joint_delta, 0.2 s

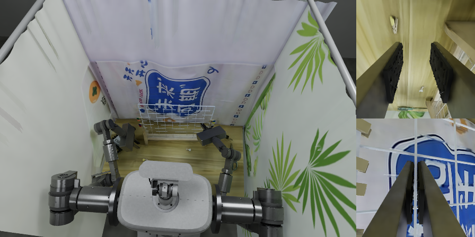R joints 108 -99 -81 -96 24 60 141, 591 -183 255, 81 37 -46, -42 91 -2, 2. L joints 55 95 71 82 -8 -117 95, 461 250 145, 4 -38 -93, 100 7 1, 26. Camera -159 -36 1514, 53 1 -85, 7 -100 2

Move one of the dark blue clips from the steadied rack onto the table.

R499500503500501500502498 L443499483521512449462499
